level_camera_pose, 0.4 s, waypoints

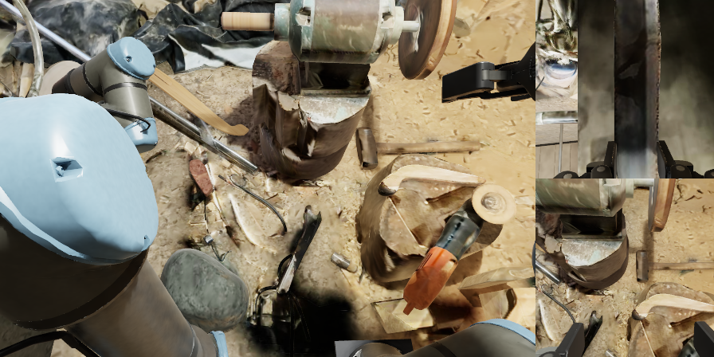R 280 333 286, -1 87 49, 100 -1 3, 88. L -490 583 426, -84 54 -5, 1 -9 -100, 36. Camera 947, 1 90 44, 100 -1 0
R570583322499587549600499503088 L377646357416554495501491400036

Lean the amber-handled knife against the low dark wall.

L374650356416554494501491400000
